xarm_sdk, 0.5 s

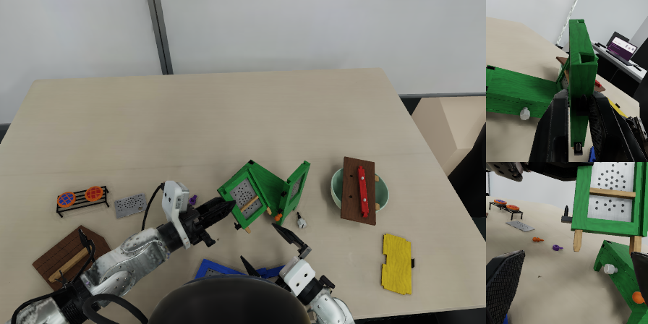R 280 -50 95, 71 69 12, 65 -71 26, 82. L 330 12 170, 58 -82 1, -73 -51 45, 14. Camera 19 2 671, 63 -3 -78, -2 -100 2
right.set_servo_cartesian([280.2, -50.3, 95.3, 66.2, -73.4, 157.1])
right.set_gripper_position(848)
left.set_servo_cartesian([329.7, 11.5, 169.7, 88.5, -63.3, 36.5])
left.set_gripper_position(144)

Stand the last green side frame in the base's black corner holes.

right.set_servo_cartesian([291.7, -109.1, 104.8, 67.0, -78.3, 155.1])
right.set_gripper_position(850)
left.set_servo_cartesian([370.2, 8.4, 200.5, 109.1, -71.4, 21.5])
left.set_gripper_position(0)
